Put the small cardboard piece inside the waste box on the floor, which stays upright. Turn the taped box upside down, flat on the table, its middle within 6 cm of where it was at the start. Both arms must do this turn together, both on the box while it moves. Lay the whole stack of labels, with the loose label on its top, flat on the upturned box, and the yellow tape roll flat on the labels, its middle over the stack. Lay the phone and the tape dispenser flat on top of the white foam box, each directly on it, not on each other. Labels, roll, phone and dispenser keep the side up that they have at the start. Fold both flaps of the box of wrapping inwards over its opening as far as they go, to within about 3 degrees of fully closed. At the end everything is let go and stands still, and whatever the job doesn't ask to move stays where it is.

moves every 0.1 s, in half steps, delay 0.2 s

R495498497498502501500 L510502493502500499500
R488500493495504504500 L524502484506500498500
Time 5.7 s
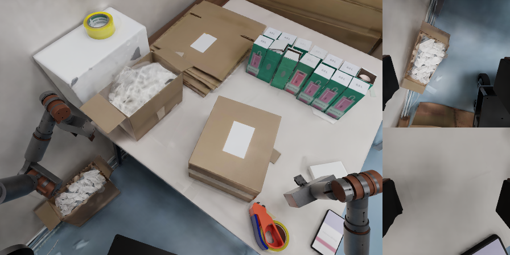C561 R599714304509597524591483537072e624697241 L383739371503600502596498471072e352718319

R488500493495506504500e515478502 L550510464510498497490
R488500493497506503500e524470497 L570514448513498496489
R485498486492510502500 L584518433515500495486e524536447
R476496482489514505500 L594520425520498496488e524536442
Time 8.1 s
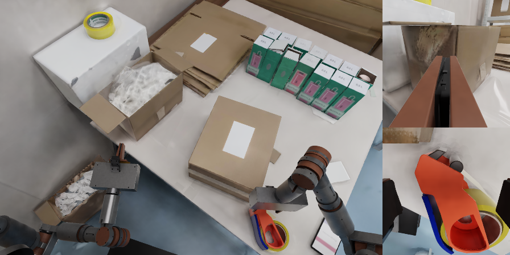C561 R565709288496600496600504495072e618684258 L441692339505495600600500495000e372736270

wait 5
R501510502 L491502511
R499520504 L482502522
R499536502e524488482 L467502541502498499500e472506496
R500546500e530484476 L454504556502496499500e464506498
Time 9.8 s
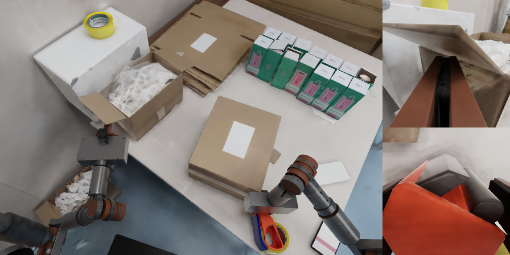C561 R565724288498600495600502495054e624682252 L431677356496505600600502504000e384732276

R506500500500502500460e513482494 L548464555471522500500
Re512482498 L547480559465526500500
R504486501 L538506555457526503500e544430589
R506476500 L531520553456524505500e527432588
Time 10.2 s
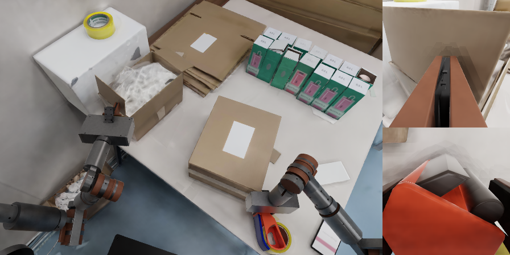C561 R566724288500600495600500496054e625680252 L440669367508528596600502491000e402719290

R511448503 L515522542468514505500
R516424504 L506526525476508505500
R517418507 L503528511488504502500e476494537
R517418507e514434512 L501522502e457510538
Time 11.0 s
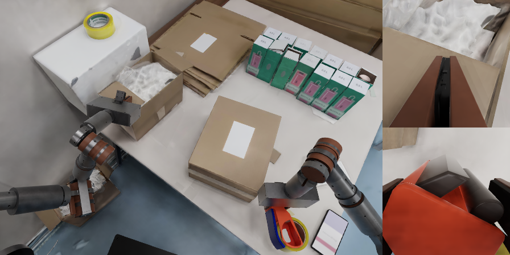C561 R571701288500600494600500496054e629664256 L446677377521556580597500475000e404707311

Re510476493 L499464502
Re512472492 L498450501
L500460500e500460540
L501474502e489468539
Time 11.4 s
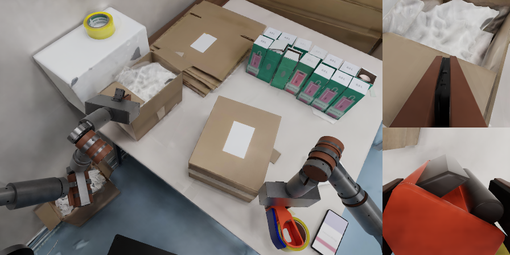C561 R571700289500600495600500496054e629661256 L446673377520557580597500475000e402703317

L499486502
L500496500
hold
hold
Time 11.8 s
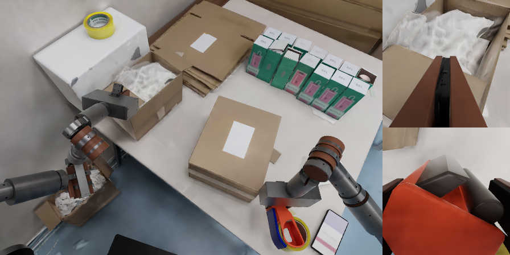C561 R571700289500600495600500496054e630660256 L446668377521557580597500475000e402698322

hold
hold
hold
R497484503500492500490 L510498497500504500500
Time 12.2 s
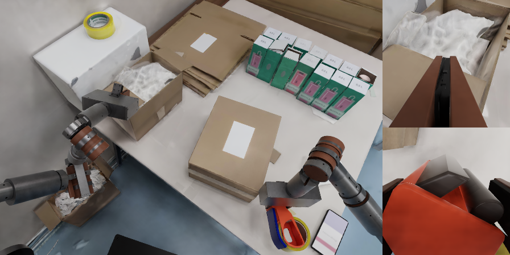C561 R571700289500600495600500496054e629659256 L446668377521557580597500475000e402698322

R495468506500484500490 L519498492500508500500
R489434512502466501490 L525498486500510500500
R482402518502452501490e475432541 L531498484500512500500e491488517
R469402530502442499490e461424550 L546496478500518500500e490484522
R462410539502434499490 L555494473501522502500
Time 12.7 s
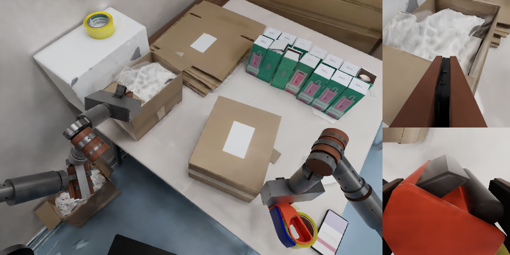C561 R570690290501600495599500515054e627655260 L450668375525557578595500469000e403697322

R448448549501430502490 L562494469501524502500
R438484556501428502490 L565496466500528500500e502486512
R434498558500428500490e445464540 L568494461500528500500e495482518
R434502560502430499490e446458535 L568494461501528502500
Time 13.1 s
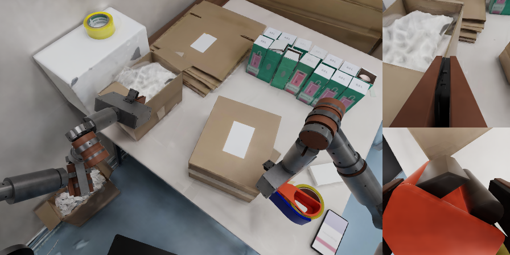C561 R559675301503600496573501568054e614643273 L465667368541558571587500450000e403695324

R438502558501430498490 L564494456500528500500
R436502557500428500490 L562494450500528500500e500482513
R438502556500430500490 L559494447500530500500e494476523
R440502556500434500490 L552494445500530500500
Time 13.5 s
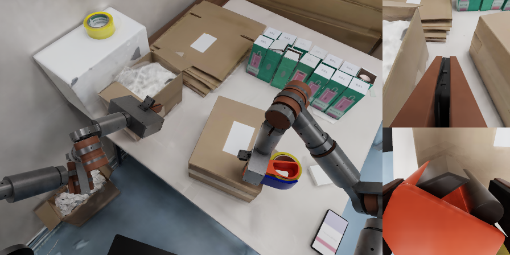C561 R547676312504600498533500595054e603638280 L478666359554557562576500435000e404692325

R453516539500452500490e459486517 L551494441500528500500
R472530523500472500490e480496508 L550494437500528500500e503480511
R488532510499486498490 L545494434500526500500e498476520
R498532501 L539494434501526502500
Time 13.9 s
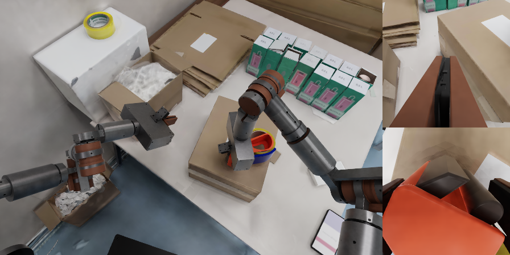C561 R536679323505600501488500599054e593636285 L492664344568557546557499418000e405689327

R500518500500500500519 L536494433500526500500
R500504500500500500519 L536496433500526500500
R500500500500500500511 L533496438500524500500e503478511
L531496443500520500500e499474517
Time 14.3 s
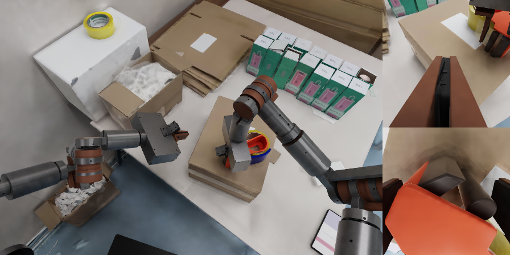C561 R535683323505600500486500599073e592638285 L500663330575558532539499408000e407685328

R500484500 L524496455502516501500
R498468501 L519496465502514499500
R499444502 L515498473500510500500
R501426502500502500500 L511500480500508500500e495484512
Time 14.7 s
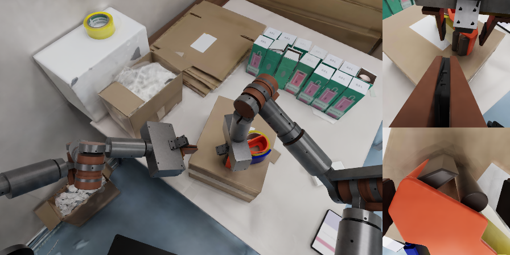C561 R535681323505600501486500599073e592636285 L505663320579557523528500404000e408682330

R533448507502516501500 L514504490500504500514e490484516
R565480514502528501500 L516512504501500502510
R600496520501540502500e567490467 L534524509500500500527
R622500524501548504500e578492460 L550536512500500500524
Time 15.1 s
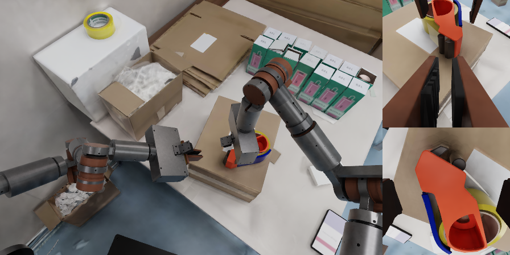C561 R539669324504600501494499600073e593630284 L508663317580557519523499403010e408680330

R635502526503552503500 L552544513501500502540
R633504527502554501500 L552540512500500500536
R631502525501554502500 L538528509500500500517
R630502523501552504500 L523518506
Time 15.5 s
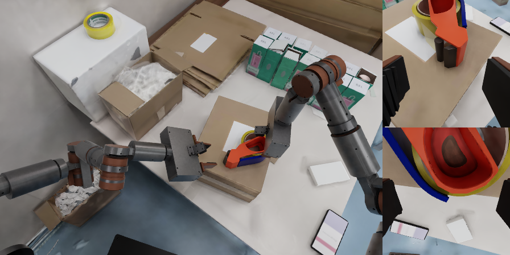C561 R569670330503600501535498594073e609629275 L520671320580557519523499403070e409682328

R632506523503552503500 L509508502
R631510525502552501500 Le496494507
R624532523501550502500 Le497492509
R619552520501550504500
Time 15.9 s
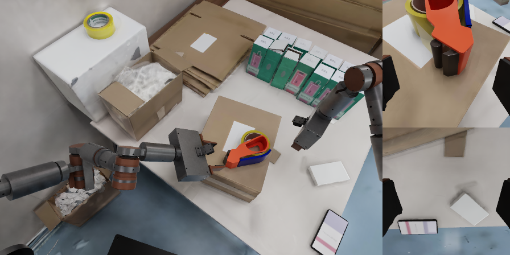C561 R594671335501600502565498576073e617630269 L523674320580557519523499403071e410683327

R604578519501542504500
R590594515501536502500
R585604512499534502500
R581608513499532502500
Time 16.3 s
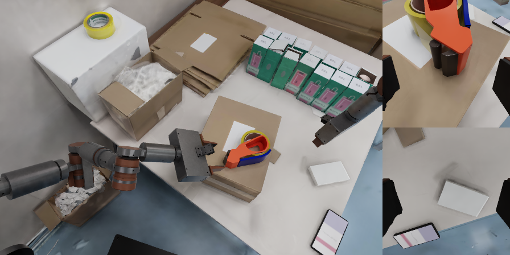C561 R620686341500600504589499546073e622635265 L523674320580557519523500403071e410682328

R572602512501530502500e494548508
R564592510501528502500e488542514
R543566504499520502500
R525540501498510501500
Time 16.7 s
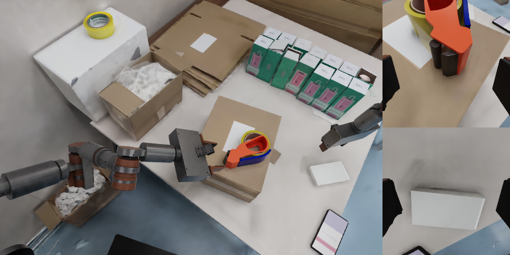C561 R638708344499600504597500522073e622643266 L523674320580557519523500403071e410682328

R511516503
hold
hold
hold
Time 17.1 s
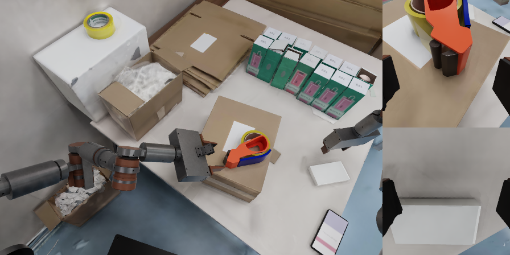C561 R641712345499600504598500518073e620646268 L523674320580557519523500403071e410682328

hold
R500516500498502501500 L509506502
R500530500 L518514505
R498552499496502499500 L533526507
R499572496493502498500 L547532509
R500554485 L544532508
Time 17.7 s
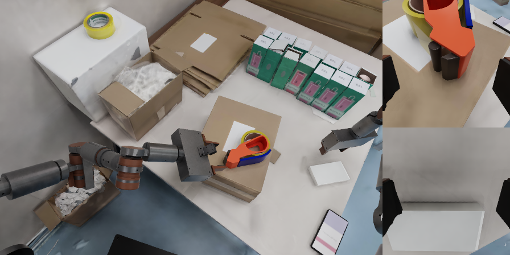C561 R641719345499600502599500517073e619648269 L527677321580557519523499403071e411682327

R501530477 L540530507
R510516472500506500500 L531524505
R514506469500512500500 L523518506
R517502472500520500500 L511508503500502500460
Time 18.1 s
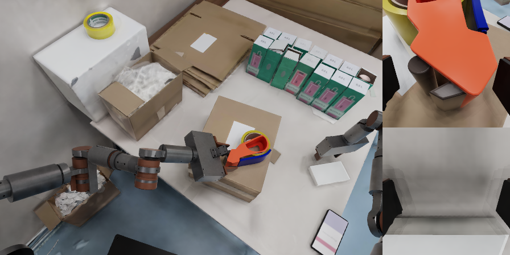C561 R641726342500600501599500516073e620652267 L535682323580557519523499403071e413683324

R519502473500528500500 L502502499500500500460
R517500472500530500500 L500500500500500500460
R516500470498528501500 L500500500500500500460
R514502471498528501500 L497488503500500500460
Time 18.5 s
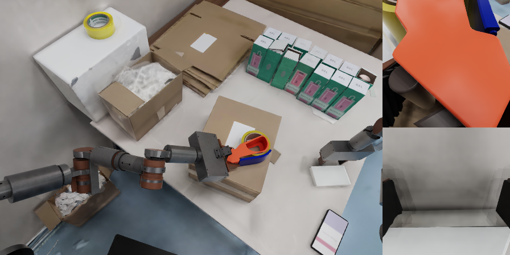C561 R644727336499600501600501496073e627654260 L537684323580557519523500403051e414683323

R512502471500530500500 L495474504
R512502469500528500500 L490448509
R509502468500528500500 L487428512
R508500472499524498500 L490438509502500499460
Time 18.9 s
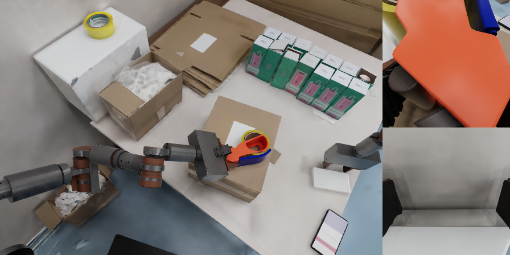C561 R647727330499600501597501474072e632655253 L536679324580558518523499403047e415680325

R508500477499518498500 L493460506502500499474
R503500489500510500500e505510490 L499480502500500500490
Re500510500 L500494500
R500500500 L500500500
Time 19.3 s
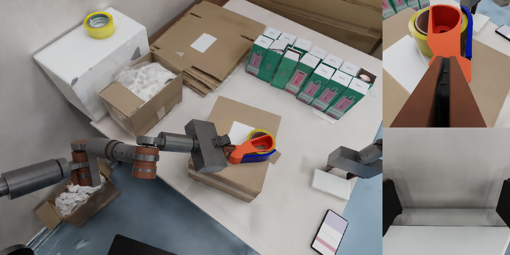C561 R648727325500600501592501461072e635655249 L535670326580558518523500403000e416674327

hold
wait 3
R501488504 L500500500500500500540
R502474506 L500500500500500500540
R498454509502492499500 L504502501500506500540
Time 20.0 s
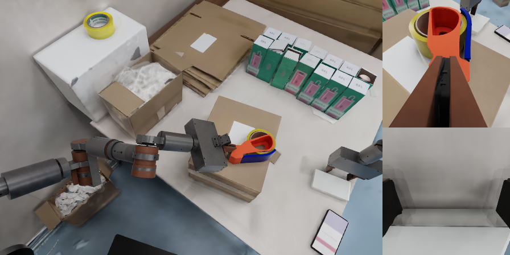C561 R648726325500600501592501460072e635656248 L535669325580558518523499403008e416674327

R495440512502484501500 L509504503500512500532
R480458508505466503500 L512510505500514500519
R463480501509448503500 L512516507500514500500
R460490493509440503494 L512528505500508500500
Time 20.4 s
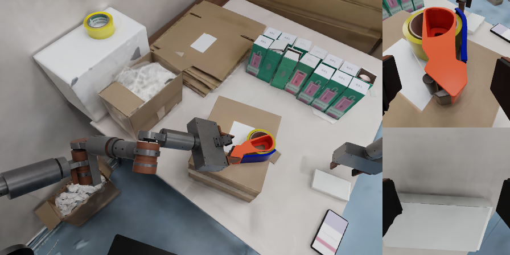C561 R647717326499600502595502470072e635653249 L536670325581558513516500401070e415674327

R460494491507438502494 L511540503e492516500
R456492492509438502495 L513546502
R455492491509436503500 L513546502
R457492490507436504495 L511538501
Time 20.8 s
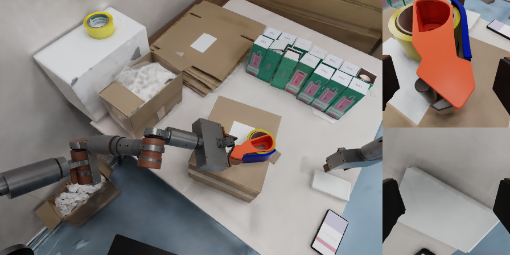C561 R635714326494599508597504523066e638653244 L539677326582557509511500401071e414676327

R458494492507438504500e503514491 L509530502
R456494492509438503500e502516493 L504516501500500500460
R454494493509438503500 L500504500500500500460
R460494493507444502495 L500500500500500500460
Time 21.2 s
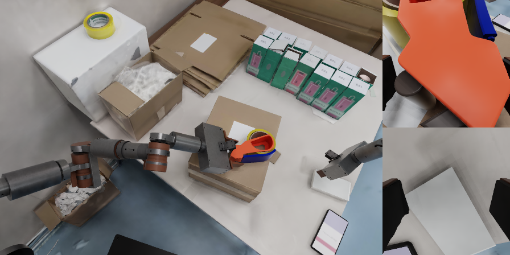C561 R627713324488599510578503563062e640654241 L541684327581558509511499401061e414678326

R465494494507452502495 L500500500500500500460
R476496497505468503500 L500500500500500500460
R487498498502480501500
R493498498500490500500
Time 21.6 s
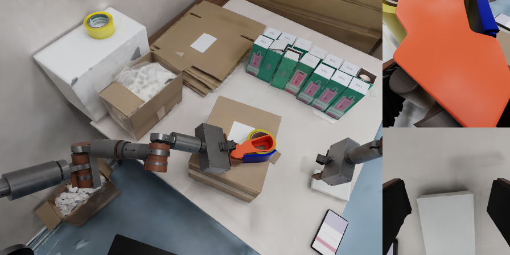C561 R619711323482598509547500588058e640655241 L541684327581558509511500401051e414679326

hold
hold
hold
hold
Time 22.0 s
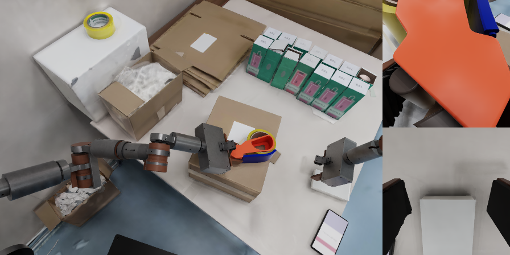C561 R618711322481598508541500591058e640655241 L541684327581558509511500401051e414678327

L496486501
L493472504
L490450509
L488432510
L490442507
L493458506
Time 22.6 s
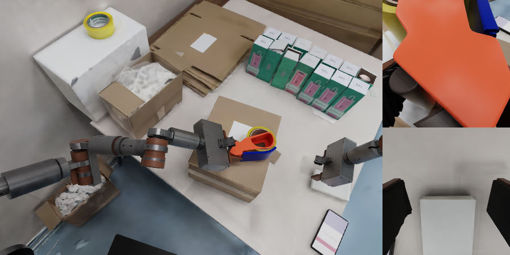C561 R618711322481598508541500591058e640655241 L539675328581558509511499401051e414674328

L497480503
L501494502
hold
hold
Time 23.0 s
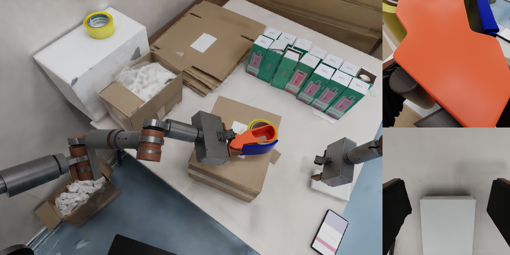C561 R618711322481598508541500591058e640655241 L538670329581558509511500401051e414670330

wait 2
R495516504 L485496507500496500490
R490530507 L473492514500490500490
R482556510500500500492 L443486532500480500490
R478580511500500500492 L418480546500470500490
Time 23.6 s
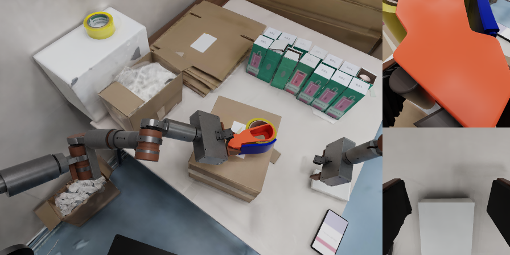C561 R617713323481598509540500592058e639657241 L535668330581558512515500401051e412671331

R499564498 L402478557500464500490
R519540488 L391476562500462500490
R538520493500516500500 L389474561500462500490
R546504499500530500500 L389472561500462500490e474512512
